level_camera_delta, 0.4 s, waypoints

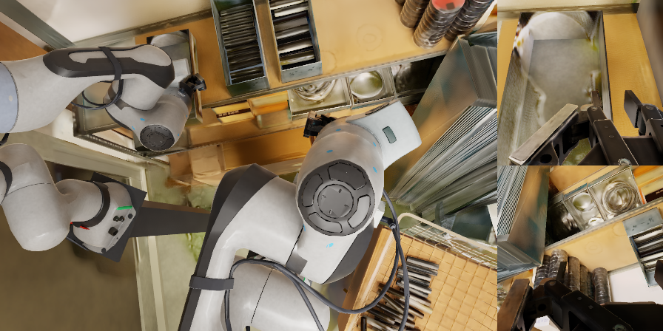R 79 632 173, 16 88 44, -94 1 33, 87. L -340 910 416, -8 70 71, 99 0 12, 31. Camera 1505, -17 97 16, 99 17 0

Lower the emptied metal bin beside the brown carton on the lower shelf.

R500500500500500500501 L501559532501501502501
